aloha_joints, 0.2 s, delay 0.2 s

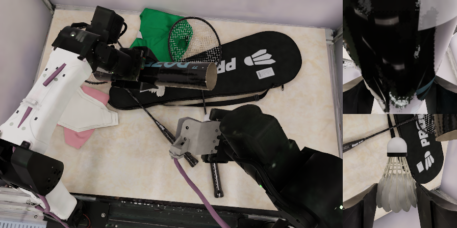R joints 49 84 101 -72 11 -46, 262 -100 298, 49 29 -82, 87 -6 50, 51. L joints -14 115 109 -66 25 -100, 416 97 188, 16 -49 -86, 97 -8 22, 62. Camera 154 23 771, 25 2 -97, 10 -99 0
[-0.243, 2.000, 1.901, -1.153, 0.443, -1.745, 0.72, 0.862, 1.475, 1.771, -1.265, 0.198, -0.798, 0.59]

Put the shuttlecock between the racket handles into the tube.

[-0.243, 2.000, 1.901, -1.153, 0.443, -1.745, 0.24, 0.610, 1.617, 2.087, -1.386, 0.173, -1.254, 0.56]
